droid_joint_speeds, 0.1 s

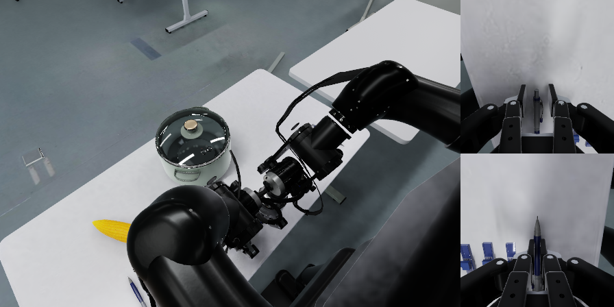R joints 86 11 -32 72 88 -43 -9, 287 -15 15, 0 4 -100, -100 -2 -1, 9. L joints -91 -5 42 -80 -89 33 9, 285 94 18, 0 0 -100, 100 2 0, 31. Camera 166 219 725, 43 -36 -83, -64 -77 0

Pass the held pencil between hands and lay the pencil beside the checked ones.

[0.29, -0.25, 0.17, 0.39, 0.12, -0.05, 0.05, 1.00, -0.28, 0.53, -0.06, -0.57, 0.08, -0.28, -0.05, 0.64]
